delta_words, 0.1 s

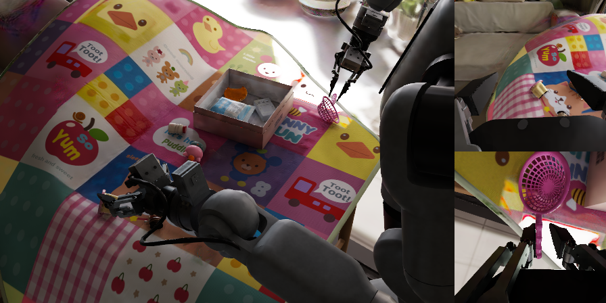R 290 922 1264, -35 89 -28, -91 -25 34, 23. L -212 779 792, -74 28 61, 64 -1 77, 98. Camera 959, 0 66 75, 100 0 0

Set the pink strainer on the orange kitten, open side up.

R left 4 down 18 near 6 tipaway 0 close 3
